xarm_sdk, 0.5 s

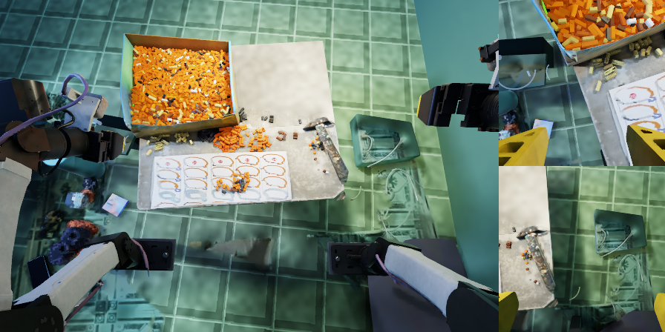R 278 -352 318, 49 0 -87, -1 -100 0, 94. L 262 339 172, 40 -10 -91, -21 -98 1, 56. Camera 60 -4 725, 25 2 -97, 2 -100 -1
right.set_servo_cartesian([278.0, -352.4, 317.5, 179.9, -29.4, -0.5])
right.set_gripper_position(850)
left.set_servo_cartesian([262.0, 339.4, 171.9, 179.2, -24.1, -11.9])
left.set_gripper_position(500)

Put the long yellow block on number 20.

left.set_servo_cartesian([268.8, 323.6, 95.2, 179.9, -26.2, -24.2])
left.set_gripper_position(290)
